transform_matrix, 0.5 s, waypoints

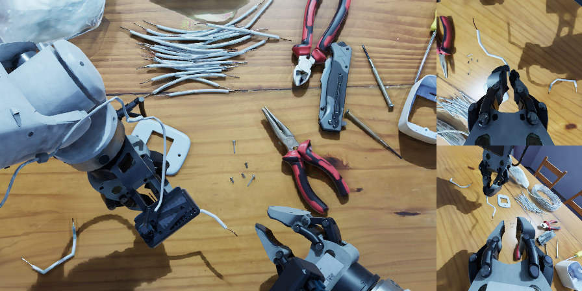R 269 -63 109, 69 68 -25, 72 -59 38, 24. L 303 76 65, -39 -35 -85, -56 83 -9, 2. Camera 216 2 902, 19 -1 -98, -7 -100 0
right matrix: -0.112 0.718 0.687 0.269 0.436 -0.586 0.683 -0.063 0.893 0.376 -0.247 0.109; gripper: 0.024
left matrix: -0.732 -0.557 -0.393 0.303 -0.439 0.826 -0.353 0.076 0.521 -0.086 -0.849 0.065; gripper: 0.002

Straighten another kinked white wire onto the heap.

right matrix: -0.123 0.718 0.685 0.273 0.447 -0.576 0.684 -0.060 0.886 0.391 -0.250 0.107; gripper: 0.025
left matrix: -0.655 -0.639 -0.403 0.324 -0.468 0.762 -0.447 0.068 0.593 -0.105 -0.798 0.071; gripper: 0.000
